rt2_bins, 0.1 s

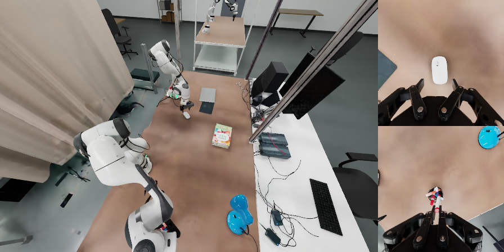R 367 -893 257, 0 0 -100, 88 -47 0, 14. L 209 198 77, 0 0 -100, -75 -66 0, 81. Camera 477 -759 1137, -14 57 -81, 97 24 0

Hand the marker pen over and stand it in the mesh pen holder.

0 128 128 118 128 128 128 254 129 127 122 128 128 130 19
